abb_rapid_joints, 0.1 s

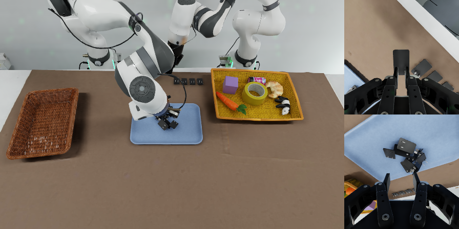R joints 9 28 23 -86 11 96 56, 487 -43 125, -42 19 -89, -45 -89 3, 47. L joints -19 -19 -54 -146 -22 146 87, 205 -25 84, 12 -18 -98, -66 72 -21, 15. Camera 1033 -45 868, -58 3 -81, 2 100 2
T_ROB_R: MoveAbsJ [9.2,27.9,23.1,-86.2,11.4,96.3,56.3], vmax, fine, tool0;
T_ROB_R: g_MoveTo 47.4;
T_ROB_L: MoveAbsJ [-19.4,-18.9,-54.4,-146.3,-22.4,146.3,87.0], vmax, fine, tool0;
T_ROB_L: g_MoveTo 15.0;

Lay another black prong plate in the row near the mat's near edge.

T_ROB_R: MoveAbsJ [13.9,36.0,21.0,-76.3,6.7,93.0,63.9], vmax, fine, tool0;
T_ROB_R: g_MoveTo 47.5;
T_ROB_L: MoveAbsJ [-18.5,-15.4,-54.7,-143.7,-15.7,143.5,95.5], vmax, fine, tool0;
T_ROB_L: g_MoveTo 0.1;
